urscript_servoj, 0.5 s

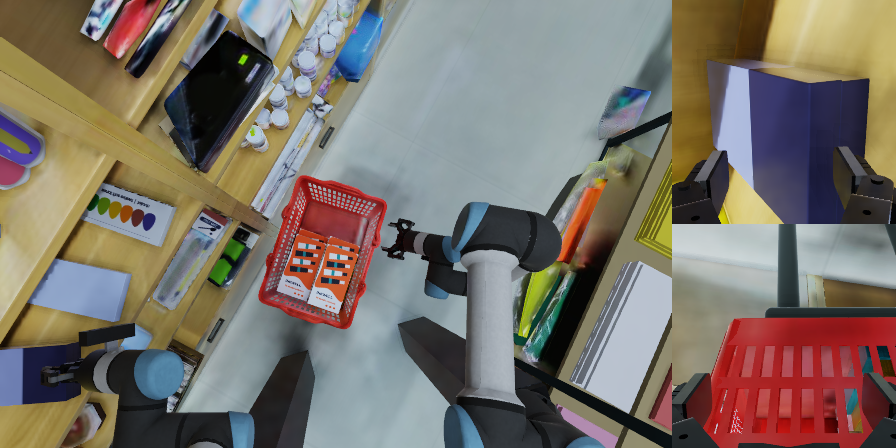R joints -206 21 87 -204 -50 100, 485 -219 -528, 35 53 -77, -83 55 0, 79. L joints -196 -76 148 -152 -29 -11, 383 562 78, 15 86 -48, -8 -47 -88, 55. Camera 431 -7 889, 10 -3 -99, -27 -96 0
servoj([-3.6031, 0.3618, 1.5175, -3.5554, -0.8806, 1.7389]) # right
rq_move(19) # right
servoj([-3.4161, -1.3242, 2.5847, -2.6563, -0.5089, -0.1995]) # left
rq_move(89) # left

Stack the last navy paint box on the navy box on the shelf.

servoj([-3.6317, 0.3376, 1.5608, -3.5549, -0.8827, 1.7066]) # right
servoj([-3.4780, -1.4610, 2.6077, -2.4363, -0.5240, -0.3211]) # left
rq_move(50) # left
